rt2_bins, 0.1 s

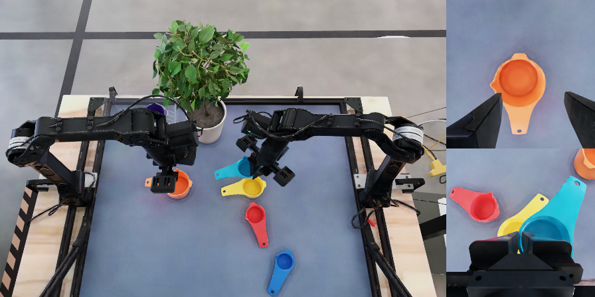R 44 -84 110, -35 35 -87, 71 70 -1, 4. L 35 141 179, -5 -19 -98, -100 3 4, 48. Camera -287 13 1027, 42 -1 -91, 0 -100 1

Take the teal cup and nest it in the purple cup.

0 128 128 128 128 128 128 255 130 108 126 126 126 141 100
